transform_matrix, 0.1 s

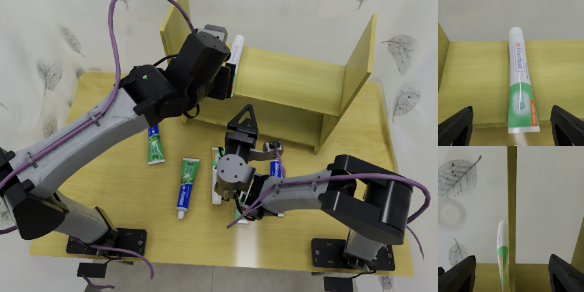R 275 -34 230, 98 -22 1, 1 -1 -100, 58. L 335 44 327, 76 -23 -61, -25 -97 5, 62. Camera -102 2 893, 41 4 -91, 5 -100 -2
right matrix: -0.218 0.006 0.976 0.275 -0.976 -0.007 -0.218 -0.034 0.006 -1.000 0.007 0.230; gripper: 0.058
left matrix: 0.597 -0.251 0.762 0.335 -0.116 -0.967 -0.228 0.044 0.794 0.048 -0.606 0.327; gripper: 0.062

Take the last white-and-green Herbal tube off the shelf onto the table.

right matrix: -0.216 0.006 0.976 0.275 -0.976 -0.008 -0.216 -0.034 0.006 -1.000 0.007 0.230; gripper: 0.059
left matrix: 0.623 -0.227 0.748 0.335 -0.137 -0.974 -0.182 0.038 0.770 0.010 -0.638 0.321; gripper: 0.063
